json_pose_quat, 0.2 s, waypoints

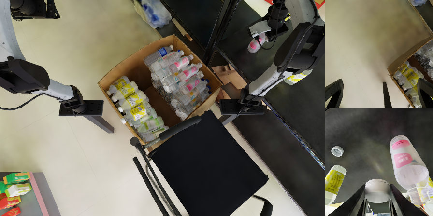R 279 -501 171, 4 -29 -96, 98 20 -2, 31. L 272 450 309, 48 3 -88, 2 -100 -2, 98. Camera -291 2 829, 33 -1 -94, -1 -100 0
{"right": {"position": [0.279, -0.501, 0.171], "rotation": [0.107, 0.625, 0.767, -0.103], "gripper": 0.031}, "left": {"position": [0.272, 0.450, 0.309], "rotation": [0.013, -0.968, -0.009, -0.250], "gripper": 0.098}}

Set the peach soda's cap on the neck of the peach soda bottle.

{"right": {"position": [0.307, -0.514, 0.189], "rotation": [0.100, 0.660, 0.738, -0.099], "gripper": 0.027}, "left": {"position": [0.273, 0.451, 0.309]}}
